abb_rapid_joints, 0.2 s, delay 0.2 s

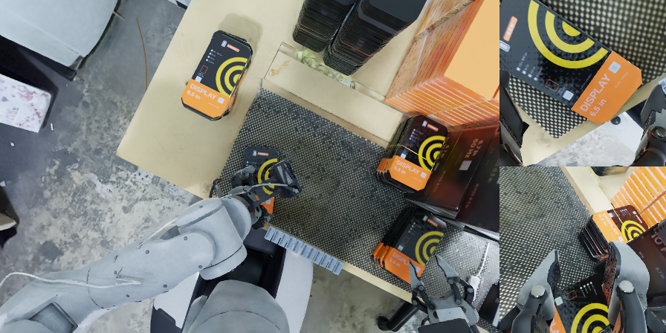R joints -144 -66 119 -127 -99 -35 -23, 251 -267 174, 75 58 -33, 66 -63 41, 41. L joints 86 -68 -50 -121 75 -1 -79, 269 65 58, 25 -26 -93, -72 -70 0, 108. Camera 337 107 708, -2 -1 -100, 30 -95 0
T_ROB_R: MoveAbsJ [-144.2,-65.7,119.5,-127.1,-99.0,-34.8,-23.4], vmax, fine, tool0;
T_ROB_R: g_MoveTo 40.7;
T_ROB_L: MoveAbsJ [85.9,-67.7,-50.5,-120.7,75.1,-1.0,-79.4], vmax, fine, tool0;
T_ROB_L: g_MoveTo 107.8;

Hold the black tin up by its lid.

T_ROB_R: MoveAbsJ [-141.8,-57.0,115.5,-127.7,-110.1,-33.5,-25.3], vmax, fine, tool0;
T_ROB_R: g_MoveTo 40.0;
T_ROB_L: MoveAbsJ [69.5,-60.8,-46.5,-113.2,56.3,-25.2,-80.1], vmax, fine, tool0;
T_ROB_L: g_MoveTo 108.1;
